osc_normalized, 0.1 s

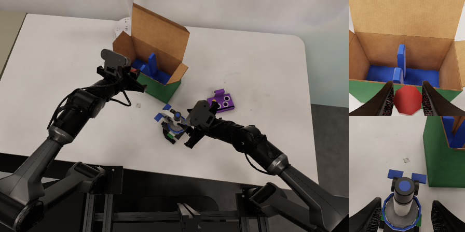R 212 -10 216, 37 70 -61, 89 -45 3, 51. L 342 181 261, 78 -26 -57, -32 -95 1, 28. Camera -23 2 878, 34 4 -94, 12 -99 0

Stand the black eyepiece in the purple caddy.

[-0.006, 0.003, -0.005, 0.016, -0.001, -0.023, -0.04, 0.000, 0.000, 0.000, 0.000, 0.000, 0.000, 1.00]
